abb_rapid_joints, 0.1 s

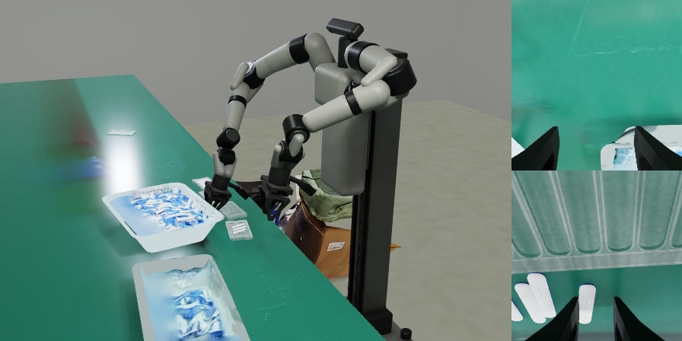R joints -58 38 -88 -94 -67 -14 -45, 423 -85 14, 34 1 -94, -4 100 0, 21. L joints -70 78 -80 -112 -73 -44 -26, 357 294 160, 26 -1 -97, 7 100 1, 47. Camera 885 1717 839, -31 -89 -34, -95 33 0
T_ROB_R: MoveAbsJ [-58.1,38.1,-88.4,-94.1,-66.8,-13.6,-45.3], vmax, fine, tool0;
T_ROB_R: g_MoveTo 21.4;
T_ROB_L: MoveAbsJ [-70.2,78.3,-80.3,-111.7,-73.1,-43.8,-25.6], vmax, fine, tool0;
T_ROB_L: g_MoveTo 47.1;

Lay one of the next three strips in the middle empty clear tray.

T_ROB_R: MoveAbsJ [-58.2,38.6,-88.3,-94.6,-66.2,-12.5,-45.6], vmax, fine, tool0;
T_ROB_R: g_MoveTo 21.3;
T_ROB_L: MoveAbsJ [-70.2,78.6,-80.3,-111.6,-73.1,-43.7,-25.5], vmax, fine, tool0;
T_ROB_L: g_MoveTo 47.8;
